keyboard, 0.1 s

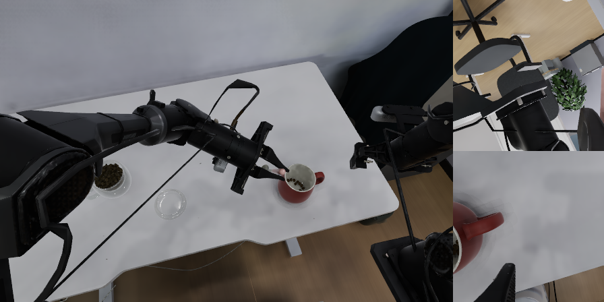R 341 524 274, -1 98 20, 100 3 -8, 99. L 107 475 232, 84 51 -18, 41 -40 82, 11. Camera 704, 0 86 51, 100 0 0

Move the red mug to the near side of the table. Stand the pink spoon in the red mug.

R> d1 L> d4 r1 w1 k1 q1 x11
